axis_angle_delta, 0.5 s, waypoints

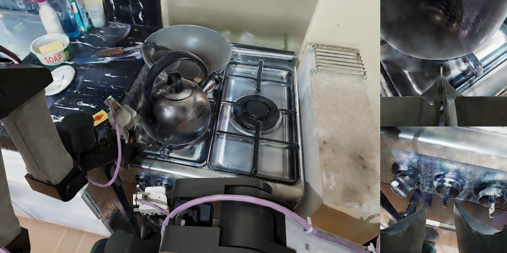R 214 98 -107, 99 6 -15, 6 -100 1, 35. L 324 144 -23, 69 -64 -35, -68 -73 0, 1. Camera -77 -4 549, 63 4 -77, 4 -100 -2

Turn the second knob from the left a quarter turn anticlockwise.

right position: 1.2 -0.6 -0.2; rotation: 0.27 -0.06 -0.96 2.1; gripper: 3.4
left position: 1.7 -1.2 0.0; rotation: -0.49 -0.72 0.49 0.8; gripper: 0.0
